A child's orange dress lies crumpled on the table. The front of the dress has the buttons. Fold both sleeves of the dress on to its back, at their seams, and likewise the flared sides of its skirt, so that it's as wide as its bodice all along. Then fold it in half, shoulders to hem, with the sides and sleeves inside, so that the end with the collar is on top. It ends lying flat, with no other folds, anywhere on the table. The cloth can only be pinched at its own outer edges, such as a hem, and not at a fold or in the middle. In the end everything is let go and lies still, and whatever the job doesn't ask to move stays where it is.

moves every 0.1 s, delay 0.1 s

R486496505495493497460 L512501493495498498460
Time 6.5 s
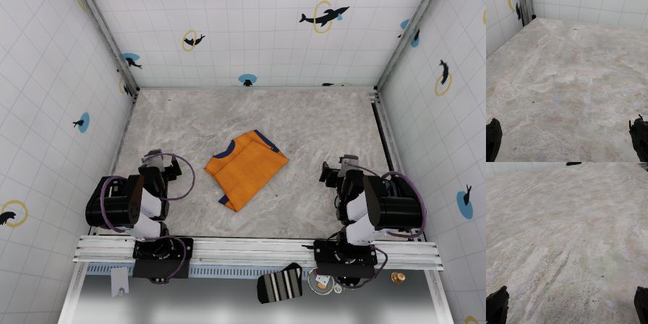C561 R584724372507538592599508489093 L418717378482529594598496520092

R473492509489486494460 L525502487490497496460
R461489515485480491460 L536501480486494495460
R455496513480476489473 L534507475481489494473
R454516505473475487483 L535517469473484494482
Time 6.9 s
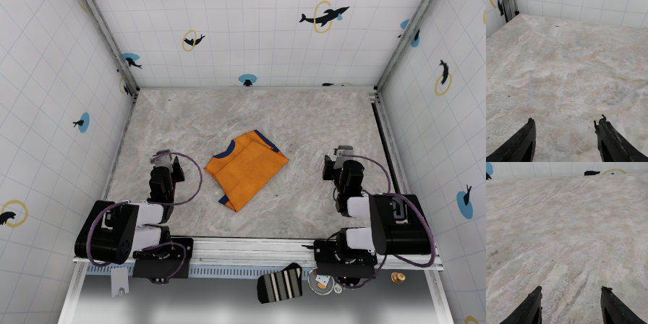C561 R575716379496541591600501504030 L433714374490535593599491514031

R454523500471475487500 L535521462468481495495
R454520501473475487500 L533520457468479496500
R454517502474475487500 L528517454469477498500
R455515502475474487500 L525516453470477499500
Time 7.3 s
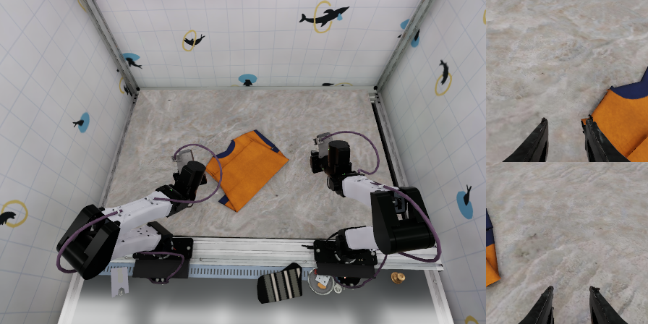C561 R560718383482563576596493528027 L453718366489562577597488522027

R455512501475474487500 L526511454472478499500
R456512500476474487500 L530506455474479498500
R456511498476474488500 L535505454473481497500
R457511496475474488500 L534505456474483497500
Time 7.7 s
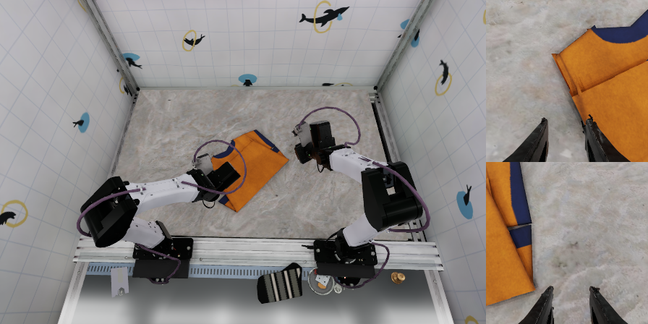C561 R546719390474578557585490552027 L470720355484581556592491538027

R458510495475474487500 L529504458475485498500
R461509493475474488500 L522502462478487499500
R465508490476476488500 L520501465480489500500
R480509483480483491500 L509500474486492502500
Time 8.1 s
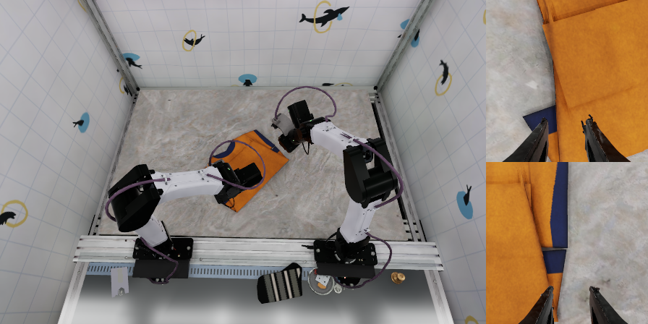C561 R532719397472589536569493572027 L483722346486592537587494550027

R492509478485489494500 L498499482490495504500
R501509476488494496500 L490498487494497506500
R501507482491496498500 L490497491496498506500
R499504488493497499500 L491496493497499506500
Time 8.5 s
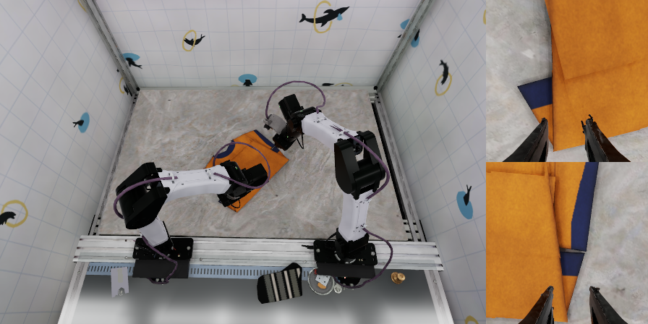C561 R530720394475593526564496577027 L485723343486594530585496553027

R498503490494497500500 L492496494498499506500
R497503492496498500500 L492497495498500506500
R498503494497498500500 L493498495498500505500
R498502497 L493499497499500504500
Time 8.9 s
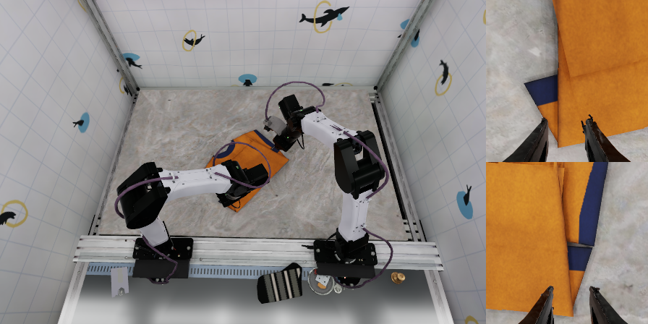C561 R530721392474594522562499578027 L483722342482594528584500554027

R499501499 L496499499
hold
hold
hold
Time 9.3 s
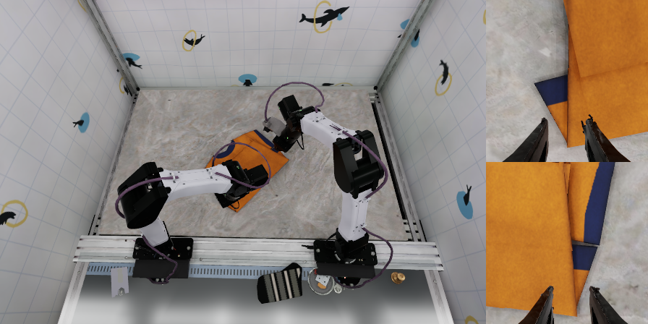C561 R530721391474594521562500579027 L482722341480594527584502554027

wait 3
R498509501501499500500 L500509504
R497516501500497500500 L500516505
R497522500500496500500 L500521506
R497523501500496500500 L499521507
R498521500 L498520506
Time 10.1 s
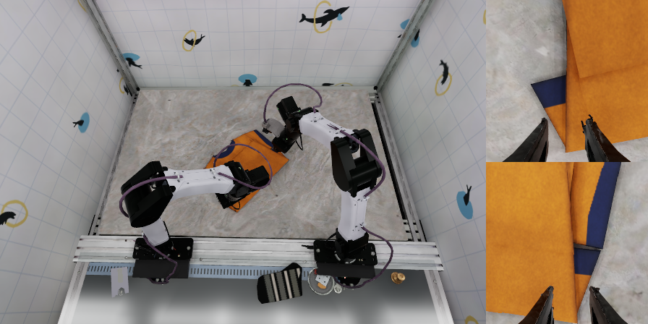C561 R529725391474595519559500581027 L483725341479594527584503554027

R499518500 L499518506
R500517499 L499517506
R500515499 L498514505
R500515498 L498514505
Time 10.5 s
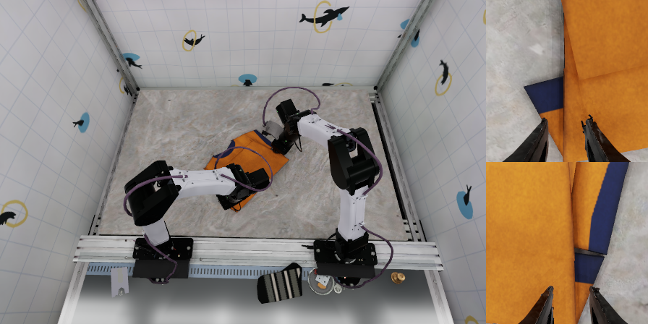C561 R528728392473594520558500581027 L483729341480594527584502554027

R500516498 L497514505
R501517497 L496516504
R501515498 L496514504
R501512498 L496511504
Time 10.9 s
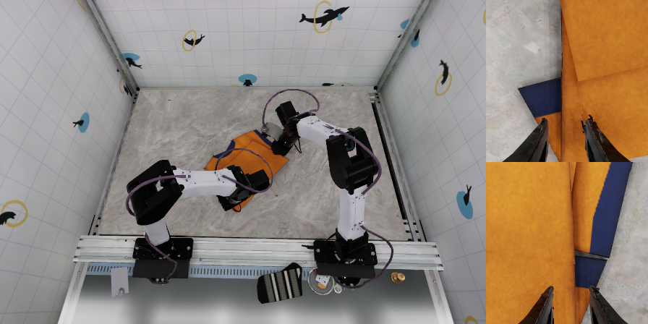C561 R528730392473594519558500581027 L483731341480594527584503554027

R501509498 L497508504
R501509497 L496507504
R501509497 L495507504
R501507498 L495507504
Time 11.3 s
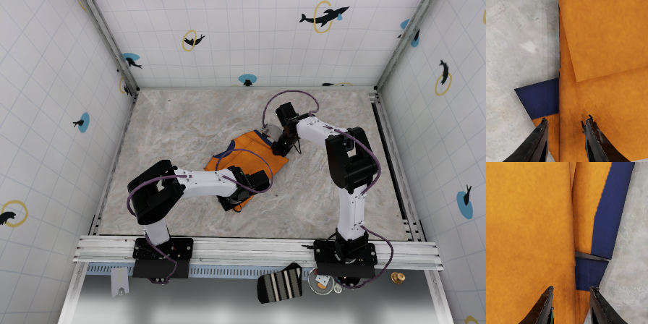C561 R528732391473594519558500582027 L483732342480594528584502554027

R500503500 L496505503
L498502503
L500501502
hold
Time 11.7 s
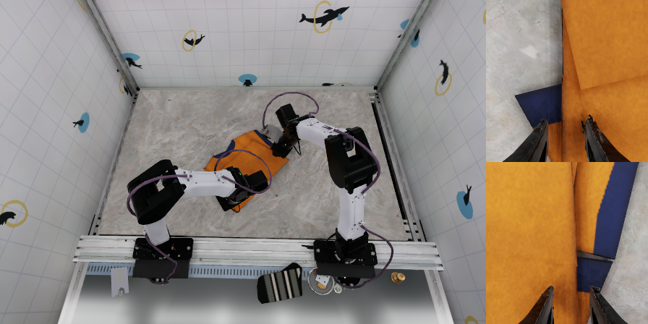C561 R528732392473594520558500582027 L482733342481594528584501553027

hold
hold
hold
hold
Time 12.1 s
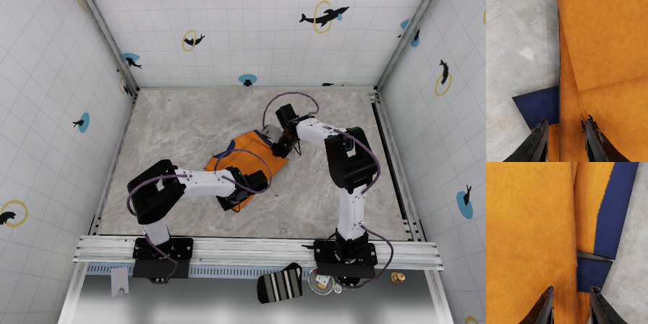C561 R528732392473594520558500582027 L483733343481594528585501553027

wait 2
R501501499500500500474 L499500499500499500473
R501501499500500500474 L499500499500499500473
R500500500500500500490 L499500499500499500490
R499498501501500500490 L500500500500499500489
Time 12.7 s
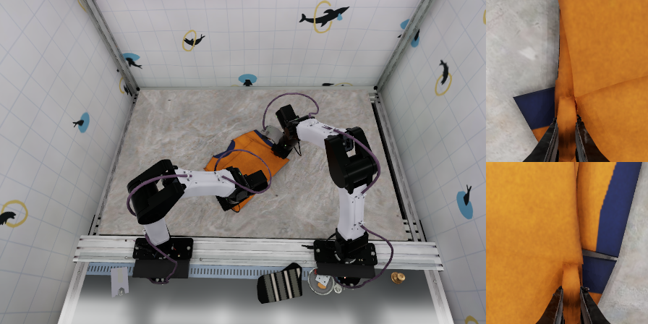C561 R529733391473594519558500582012 L482733342481594528585501553012

R499498502501500500490 L500500500500499500489
R499498502
R500498502
R499498502
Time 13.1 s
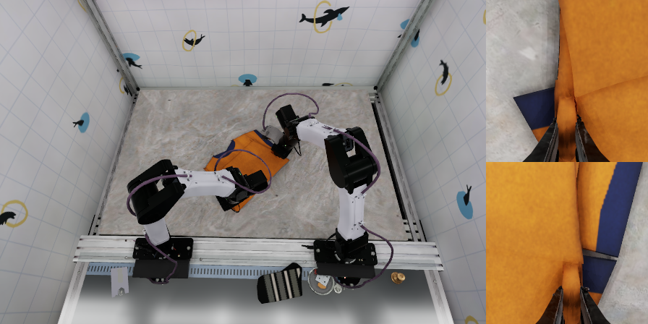C561 R529733391473594519558500582012 L482733342481594528585501553012

R499498502
R500498502
R500498502
R499498502
R500498501
R500498501
R500498501
R500498501
R500498501
R500498501
R508479494498501496490 L507479494496501497490
R516459486495501493490 L513459488492502495490
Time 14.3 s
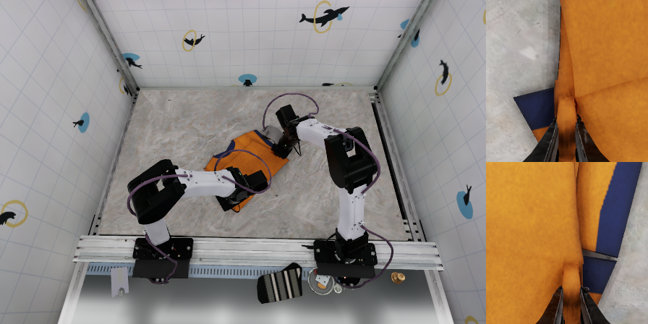C561 R529733391473594519558500582012 L482733342480594528584502554012

R527444476493503489490 L522444481488504492490
R537436466491505486490 L527437473485506489490
R547440457489506484490 L526440465483508490490
R554449451486508482490 L525445459481510492490
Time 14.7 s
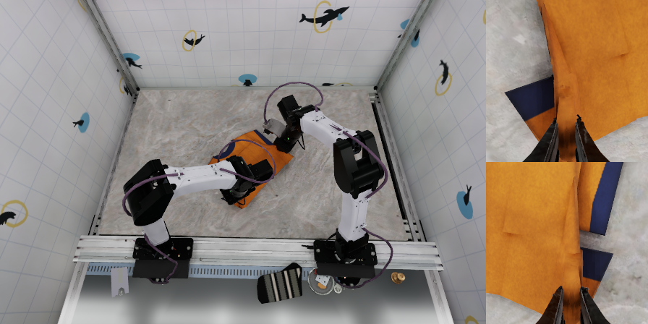C561 R533715387479597516559499581012 L491717341489597521584498554012

R545469459487507485490 L516463464484510495490
R535483471490506488490 L506478472488508497490
R524492481493505492490 L497492479491506500490
R517494487496504494490 L498493483493505499490
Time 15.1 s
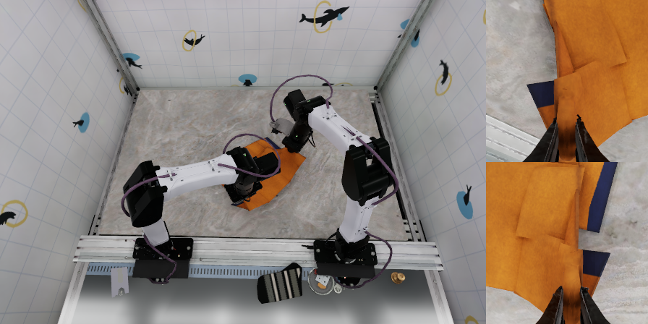C561 R540709378489599508561501580012 L495710335492599512587501550012

R515494491498504495490 L501493486495505498490
R514493493498504496490 L502493488495505498490
R512493494499503497490 L502493490497504497490
R508494496499503498490 L503493493498503497490
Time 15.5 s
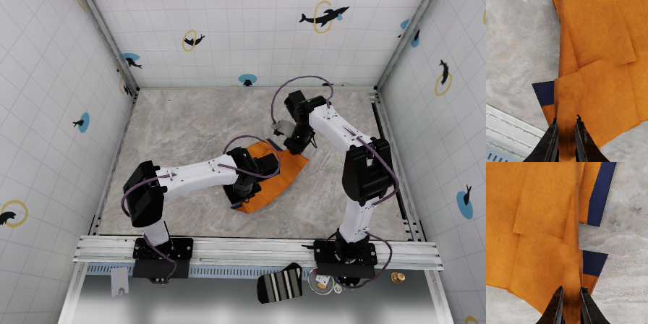C561 R543709377492600506562500578012 L494710333492599508588504548012

R503496498 L503493497500502497490
L502495499
L501498501
L501499501
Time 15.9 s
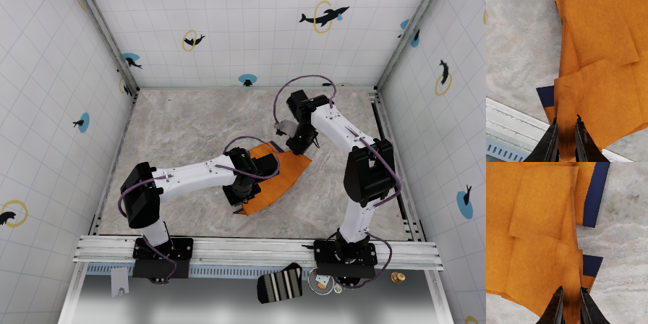C561 R544708376494600505564500577012 L494708332494600507589502546011

R499500502 L501499501
L501499502
L501499501
hold
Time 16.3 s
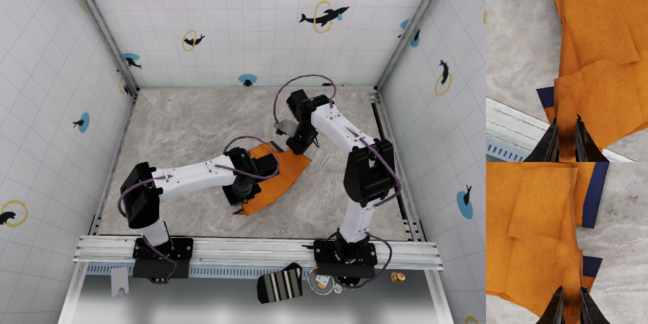C561 R544707376493600506564500577012 L495708332494600507589502546011

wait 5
R500482500506504504490 L495482510506504502490
R500464500511508507490 L489463519512508503490
R501448500515512510490 L483449526518511502490
R501442499516514512490 L475446528521513501490
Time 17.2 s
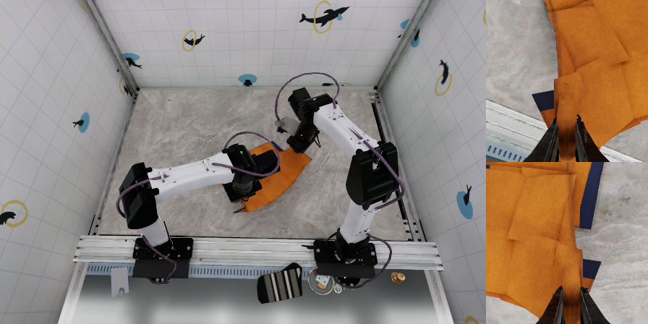C561 R544699376490598514567496574012 L496699335498599516591495541011

R500445500516515511490 L470449529521513503490
R499448500516516510490 L471451532522514505490
R497450499516516509490 L474453535521514507490
R497448500518517508490 L476454536521515509490
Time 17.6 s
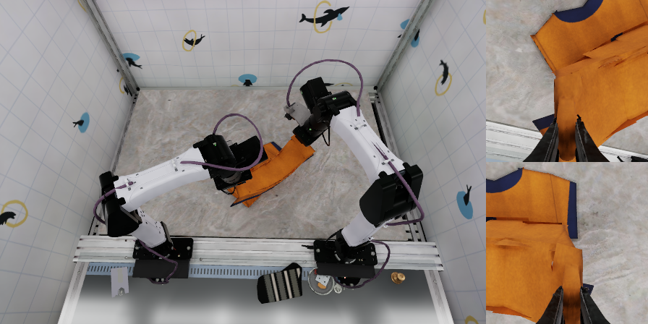C561 R545682376484593533578492562012 L490681341506593535596484525011

R495449501519516508490 L477454537522515510490
R495449502519516509490 L477454537522515510490
R495451505520515510490 L478455538523515512490
R494450508521515510490 L480456539523514514490
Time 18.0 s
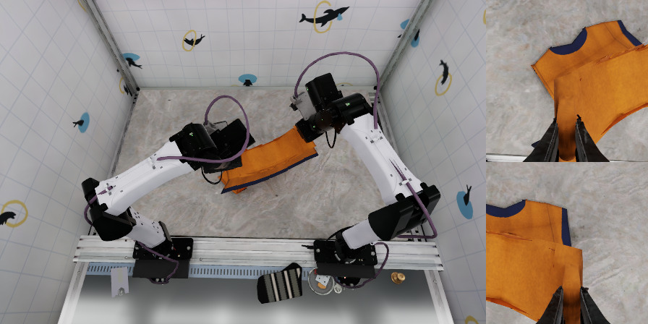C561 R545668373484586549586488549012 L484667350509585551599485507011

R492450510522514511490 L484458539523512517490
R491449512523514511490 L485459539523510518490
R491447512524514511490 L486459540524509518490
R491445512525515511490 L486459542524507518490
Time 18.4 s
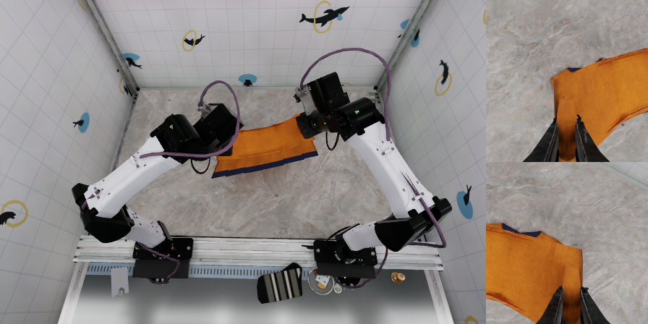C561 R542655373485574565592487536012 L479654359505574567600502491011

R492442513526515511490 L488455544526508512490
R493440513527516512490 L489449546528510505490
R494438512528516512490 L490445546528512499490
R494438511528516511490 L490444544528514496490
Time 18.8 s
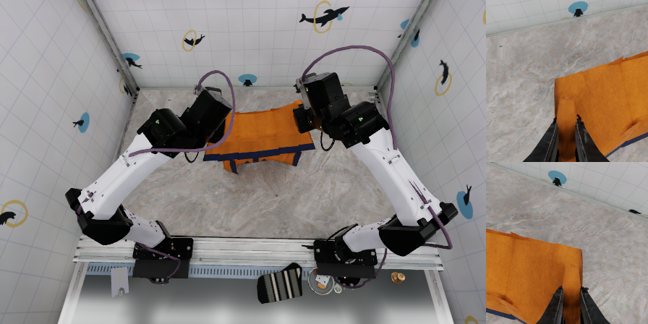C561 R540644374489562578596486525012 L473643368507561579598511483011

R497450510523513510490 L501460534521512496490
R501463510517510508490 L511477526514510497490
R502475509512507507490 L517489519509507498490
R500479507510505506490 L515495516506504497490
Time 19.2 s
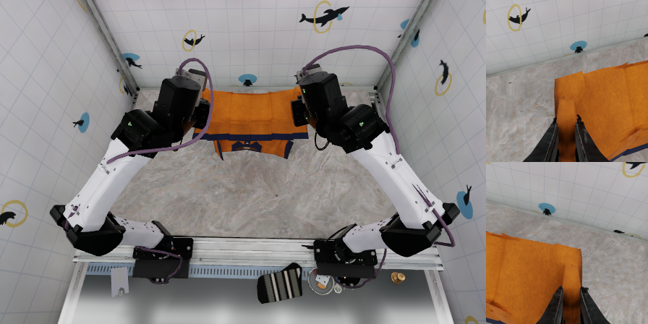C561 R539636375494551586598486516012 L471634373515550585596512476012

R499481506509504506490 L512496515505502497490
R498482505508503506490 L511496515505501496490
R497484504507502505490 L510495514505501496490
R497487503506501504490 L507494512505500496490
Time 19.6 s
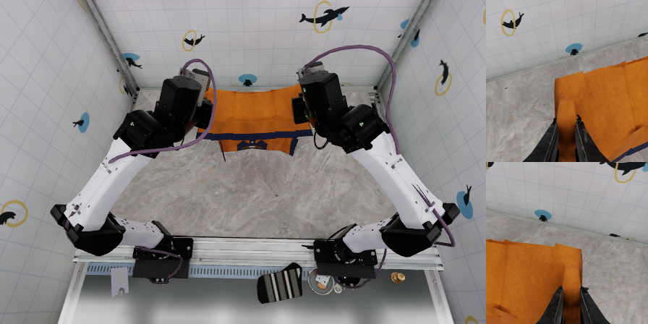C561 R539634376495547588598488512012 L472635374517549585596512474012

R498491502504500503490 L506493510504499497490
R499495501 L504494507503499497490
L502496505
R499502500 L500496502
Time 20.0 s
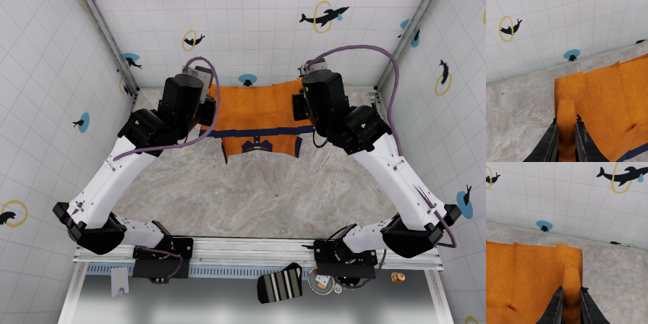C561 R539631376494543590599490511012 L474634377518547587596510474012

R499503500 L499497500
R499503500 L499499499
R499503500 L499499499
R499503500 L499499499
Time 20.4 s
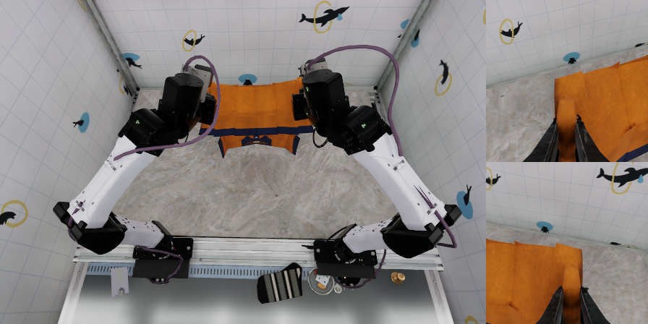C561 R539631377494543590599490511012 L474634377518546587596510474012

R499503500 L499499499
R499503500 L499499499
R499503500 L499499499
R499503500 L498499499
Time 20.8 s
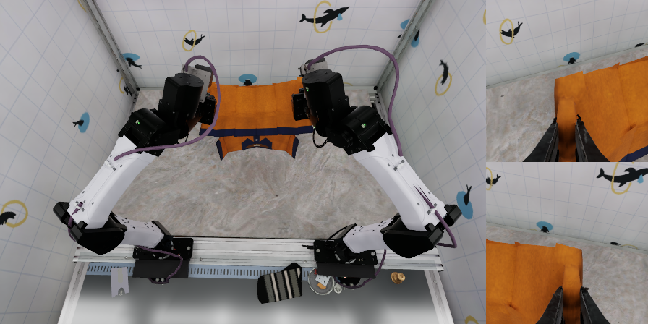C561 R539631377494543590599490511012 L474634377518546587596510474012

R499503500
R499503500
R500503500
R500503500
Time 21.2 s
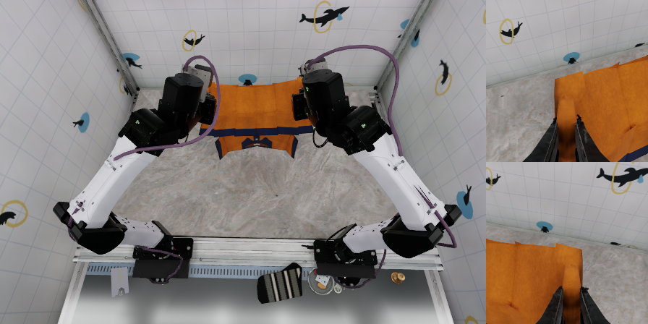C561 R539631377494543590599490511012 L474634377518546587596510474012

R500503500
R499503500
R500503500
R500503500
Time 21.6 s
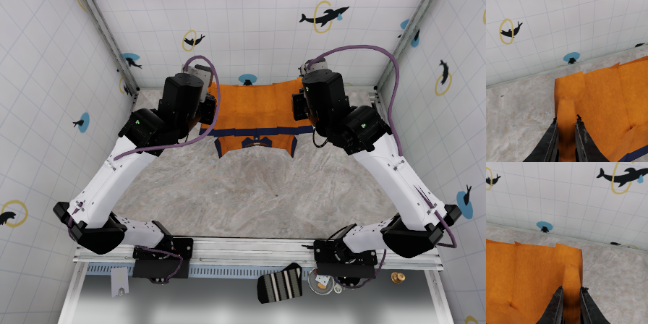C561 R539631377494543590599490511012 L474633377518546587596510474012

R499503500
R499502500
R499502500
hold
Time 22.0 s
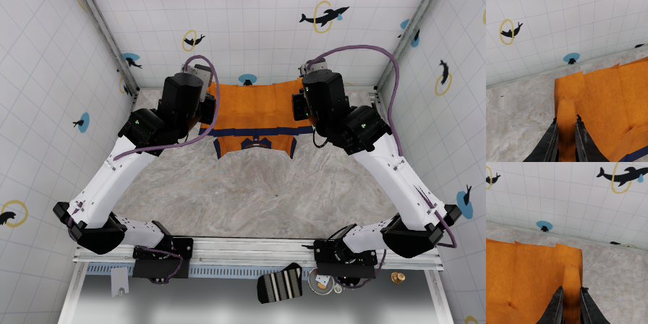C561 R539631376494543590599490512012 L474633377519546587596510474012

hold
hold
hold
hold
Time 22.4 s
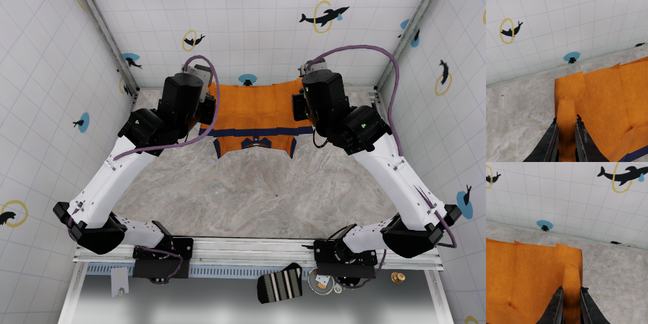C561 R539631376494543590599490512012 L474633377518546587596510474012

hold
hold
hold
hold
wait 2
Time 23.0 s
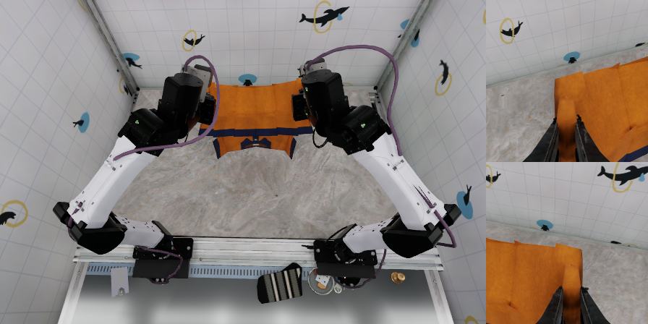C561 R539632376494544590599490512012 L474633377518546587596510474012

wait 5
R500499522504498501490 L500499521504503499490
R501498543508496502490 L500498543508506497490
R500496569514493504490 L503497568513511495490
R494492583518489506490 L515500584515517495490
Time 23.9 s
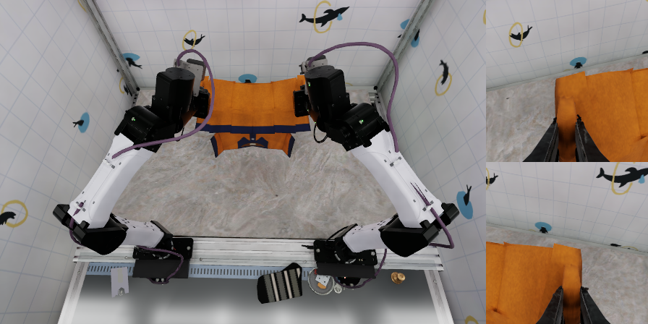C561 R542634386494542591599490511012 L468631386516541590597507479012

R489484589522486508490 L524502593517522495490
R487477590525484509490 L527500595519524494490
R487475588527484509490 L527497592521525493490
R488472586528484509490 L525490588523525492490
